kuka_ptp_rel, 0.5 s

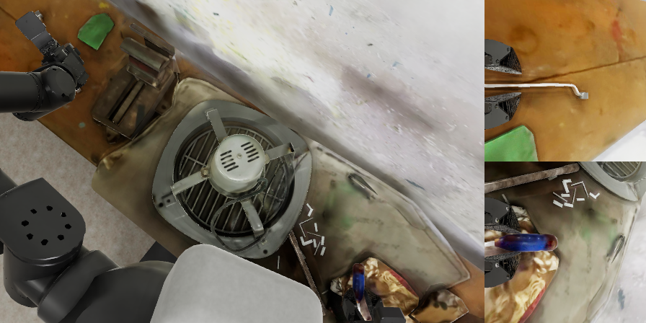R joints 46 -24 -10 -144 4 50 35, 253 -240 41, 49 34 -80, 57 -82 0, 26. L joints -57 87 -111 -94 148 -34 39, 266 722 17, 14 63 -76, 97 -22 -1, 26. Camera 164 32 1105, 15 12 -98, 61 -79 0

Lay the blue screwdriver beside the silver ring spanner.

R: PTP_REL {A1 -4.10, A2 -3.59, A3 -1.04, A4 -8.50, A5 -1.14, A6 9.45, A7 4.11}
R: GRIP(0.0)
L: PTP_REL {A1 -2.18, A2 16.58, A3 4.86, A4 -18.50, A5 -18.22, A6 10.69, A7 1.65}
L: GRIP(55.4)
